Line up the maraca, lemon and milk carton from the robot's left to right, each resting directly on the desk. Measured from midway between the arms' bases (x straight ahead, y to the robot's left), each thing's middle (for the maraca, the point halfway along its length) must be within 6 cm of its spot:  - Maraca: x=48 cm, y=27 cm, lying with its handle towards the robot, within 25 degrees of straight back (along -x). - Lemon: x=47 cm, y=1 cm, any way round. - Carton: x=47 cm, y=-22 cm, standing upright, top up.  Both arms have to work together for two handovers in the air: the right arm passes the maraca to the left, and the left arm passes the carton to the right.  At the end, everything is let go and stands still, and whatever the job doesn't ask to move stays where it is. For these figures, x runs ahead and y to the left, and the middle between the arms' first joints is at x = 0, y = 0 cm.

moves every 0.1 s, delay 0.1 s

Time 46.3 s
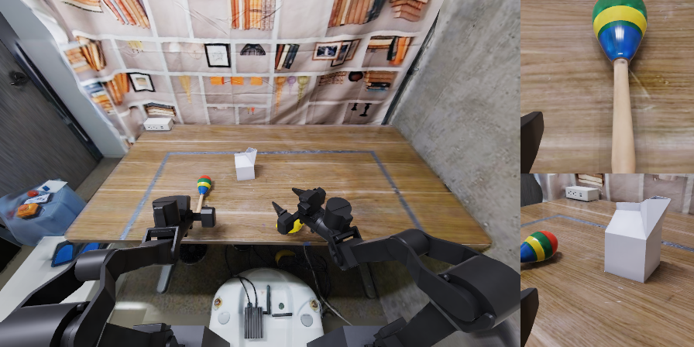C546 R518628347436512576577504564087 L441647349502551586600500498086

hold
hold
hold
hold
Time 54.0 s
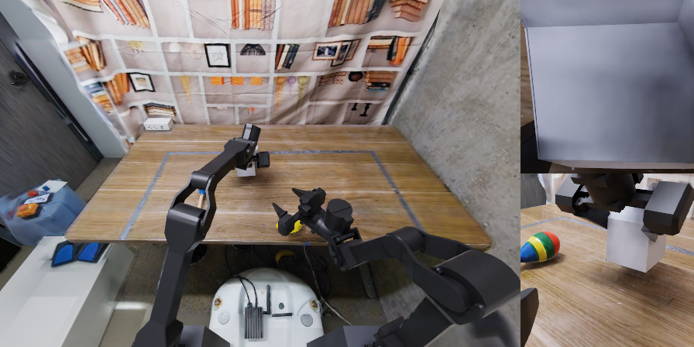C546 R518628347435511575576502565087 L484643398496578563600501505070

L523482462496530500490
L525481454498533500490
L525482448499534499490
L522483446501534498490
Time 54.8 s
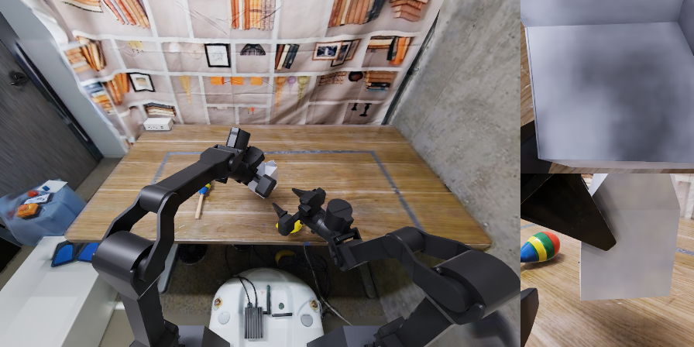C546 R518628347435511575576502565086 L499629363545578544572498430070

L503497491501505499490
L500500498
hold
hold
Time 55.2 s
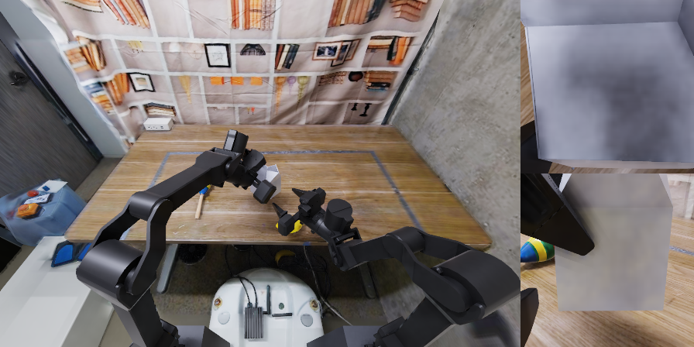C546 R518628347435511575576502565086 L500628358549577541566497425070

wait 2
R497500501
R495501503
R492503506
R490503508
R490502508
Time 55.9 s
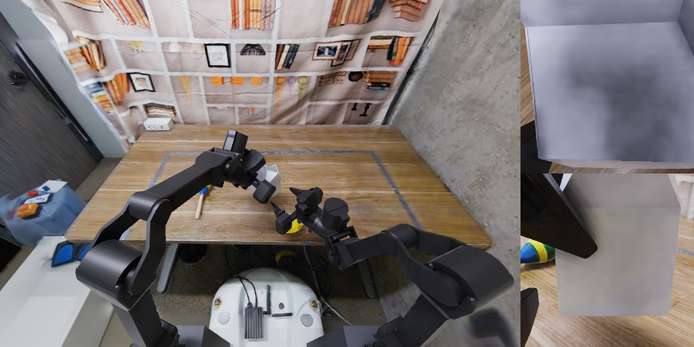C546 R516629349435511575576502565086 L500628358550577541566497425070

R492502505
R494502506
R494501507
R494501506
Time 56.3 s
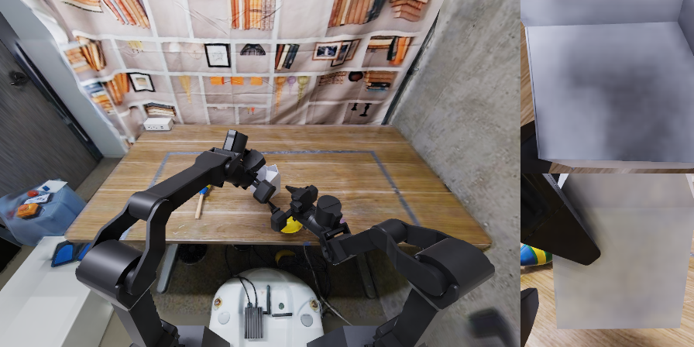C546 R513630352435511575576502565086 L500628358550577541566497425070

R494502505
R494502505
R495501505
R496502505
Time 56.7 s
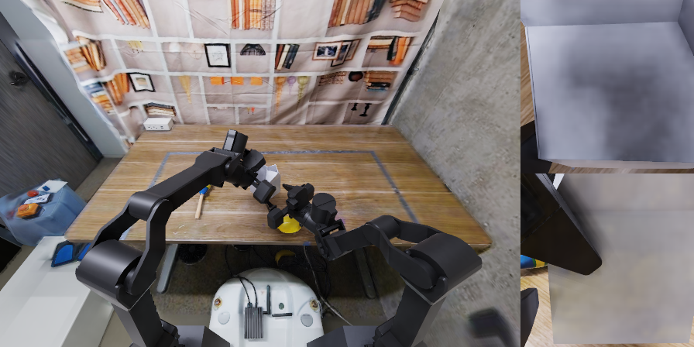C546 R511630354435511575576502566086 L500628358550577541566497425070

R497501504
R496502503
R497502503
R497501503
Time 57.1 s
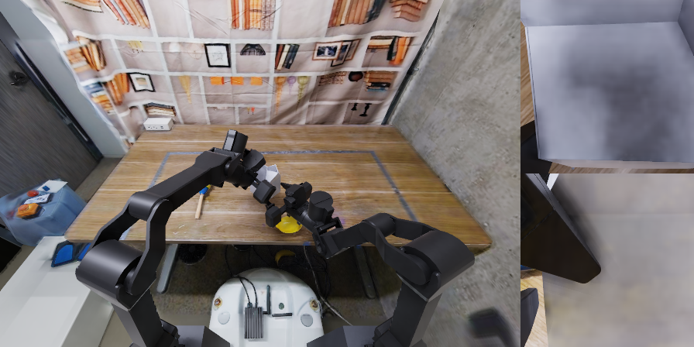C546 R509630356435511575576502566086 L500628358550577541566497425070

R497501503
R497501503
R496501503
R497501504
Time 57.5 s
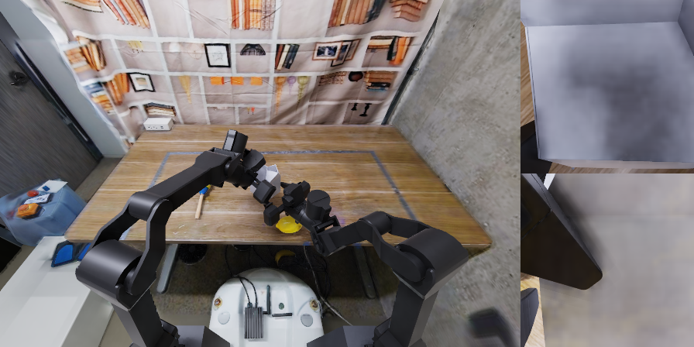C546 R508631357435511575576502566086 L500628358550577541566497425070

R497501504
R498501502
R498501502
R497501503
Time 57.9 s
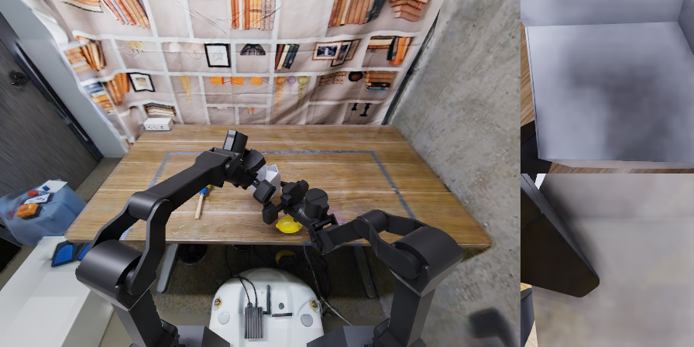C546 R507631358435511575576502565086 L500628358550577541566497425070

R498500502500499500468
R499500500499499500468
R500501500499500500481
R500500501500500500484
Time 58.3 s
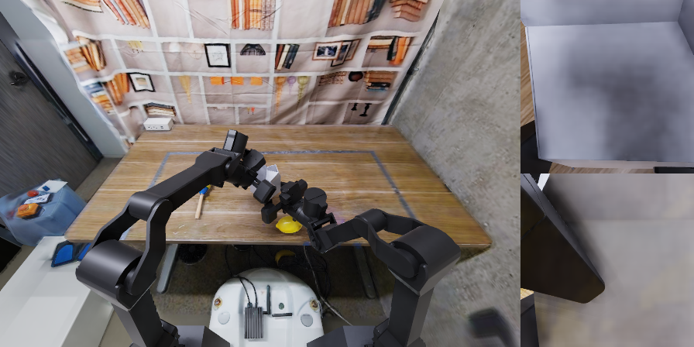C546 R506631358434511574575502566071 L500628358549576541567497425070

R500501500500500500485
R500500500500500500485
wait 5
L501500500500500500517
L500500501500500500517
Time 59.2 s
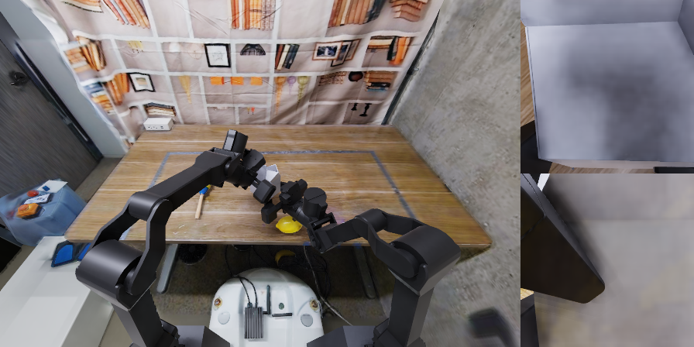C546 R506631358434511574575502566071 L500628359550576541567497425070

L500500500500501500514
hold
hold
hold
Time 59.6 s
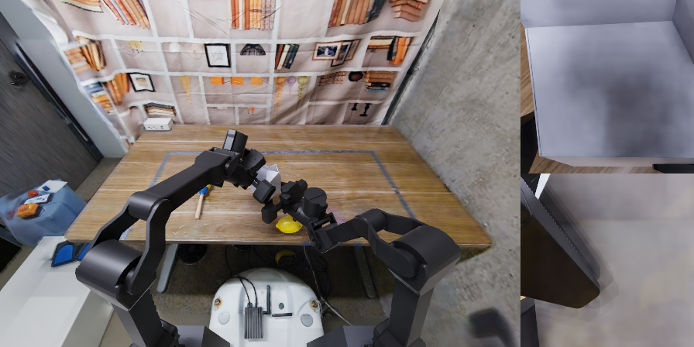C546 R507631358434511575575502566071 L500627358550576541566497424087

L497496498
L495492496
L493489494
L493489493
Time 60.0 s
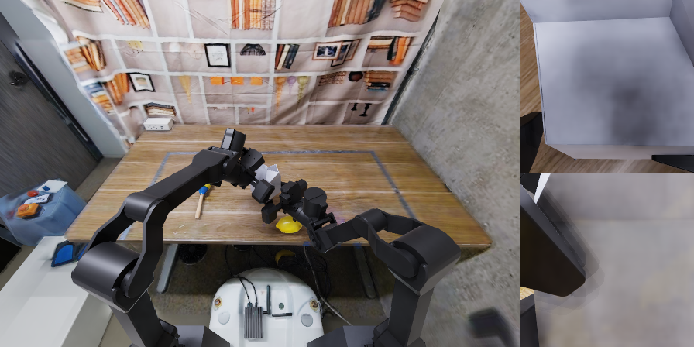C546 R507631358434511575575502566071 L498626357550577541566497425087

L493489492
L493489493
L495492495
L495491495
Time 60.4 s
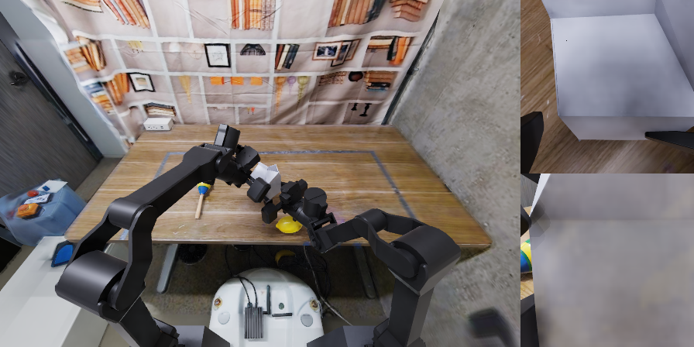C546 R507631358434511575575502566071 L495621355550576541566497425087

L494490493
L494488492
L496492496
L498497499
